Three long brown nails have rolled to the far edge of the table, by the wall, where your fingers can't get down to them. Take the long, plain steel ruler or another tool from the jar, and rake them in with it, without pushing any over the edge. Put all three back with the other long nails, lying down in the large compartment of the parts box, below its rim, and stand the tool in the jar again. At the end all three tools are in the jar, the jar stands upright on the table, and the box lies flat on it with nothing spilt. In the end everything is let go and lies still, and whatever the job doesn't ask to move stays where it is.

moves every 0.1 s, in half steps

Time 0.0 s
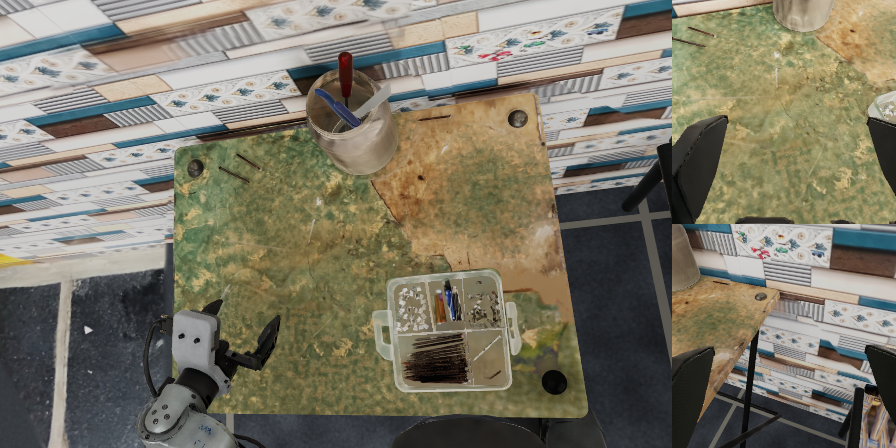C570 R565671279457529585590506544082e559680211 L428675270526557578596495471082e428674211

L515498526509502504466
L529498554517504508466
L539496572524506512479
L526500549514502511500
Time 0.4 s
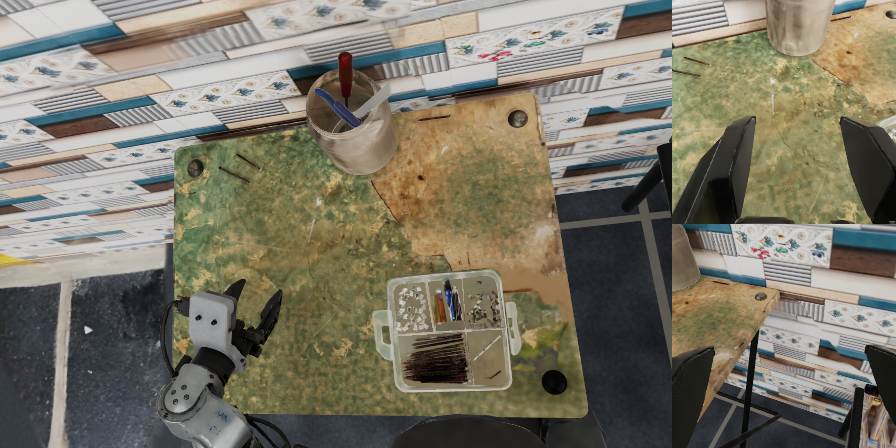C570 R565671279457529585590506544082e559680211 L433675278527550582595500469049e431677216

L528496547514504511500
L533488555518504512500
L544482567524506512500
L531488546516504510500
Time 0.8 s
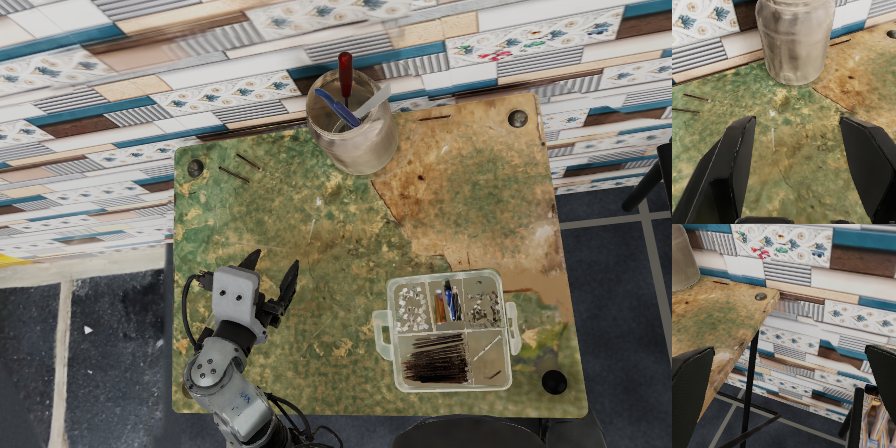C570 R565671279457529585590506544082e559680211 L439674287527543586594508467049e436680223

L533484544516504510500
L540480550518504510500
L554474561522504511500
L536482541514502509500
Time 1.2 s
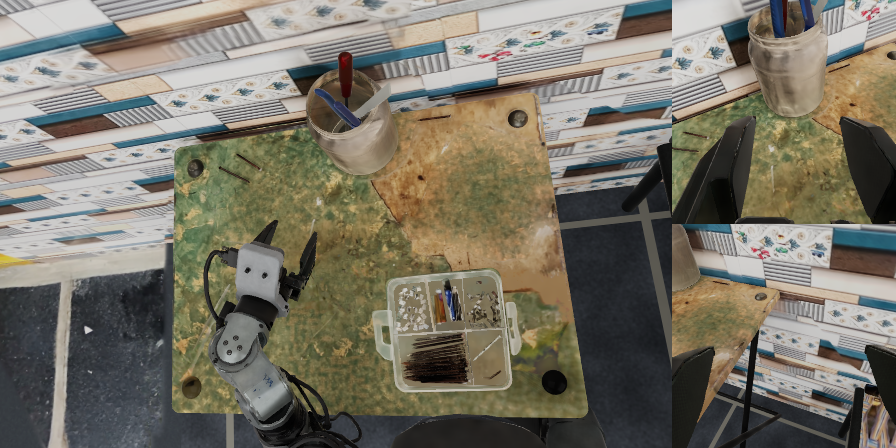C570 R565671279457529585590506544082e559680211 L446671296527535590593515466049e440682228

L539478537512500509500
L546472541514500509500
L562464551516500510500
L544478534510500508500
